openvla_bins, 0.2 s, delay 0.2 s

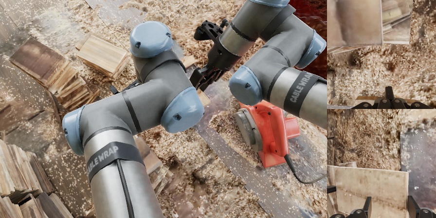R 97 -56 739, -43 60 67, 69 -26 68, 53. L -16 26 709, 2 48 88, -60 -70 39, 0. Camera 811, 0 -37 -93

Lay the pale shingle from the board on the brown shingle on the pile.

124 132 121 128 128 127 151 124 132 121 128 128 128 0
